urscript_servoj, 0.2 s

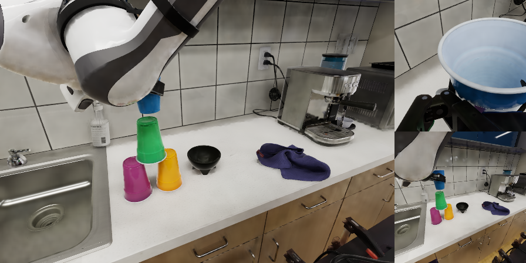R joints 18 21 28 -109 -78 101 -56, 601 258 314, 65 -63 -43, -70 -71 0, 73. Camera 46 371 451, 82 -38 -43, -42 -91 -1
servoj([0.3212, 0.3629, 0.4801, -1.8988, -1.3571, 1.7561, -0.9851])
rq_move(41)

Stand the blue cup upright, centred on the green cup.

servoj([0.3520, 0.3929, 0.4829, -1.8639, -1.3479, 1.6874, -0.9692])
